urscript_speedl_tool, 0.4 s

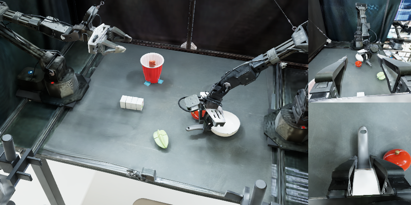R 184 900 764, -28 96 -6, -24 -1 97, 26. L -99 637 919, 97 1 -24, -24 -9 -97, 67. Camera 931, 0 71 70, 100 0 0

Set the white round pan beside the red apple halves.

speedl(in_tool([0.001, -0.002, 0.002, -0.01, 0.00, 0.00]), a=5) # right
rq_move(255) # right
speedl(in_tool([0.000, 0.000, 0.000, 0.00, 0.00, 0.00]), a=5) # left
rq_move(0) # left
